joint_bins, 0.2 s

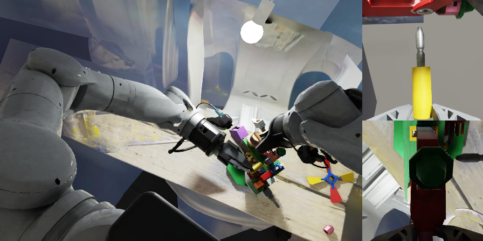R joints 20 -69 -46 -105 -77 -38 -2, 372 -15 264, 5 19 -98, -94 33 1, 14. L joints 50 -48 4 -73 -108 30 -58, 281 -26 233, -7 -100 5, -3 5 100, 12. Camera 78 26 972, 27 19 -94, 59 -81 0

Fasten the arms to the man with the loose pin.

128 130 127 127 127 129 128 0 128 128 128 128 128 128 128 0
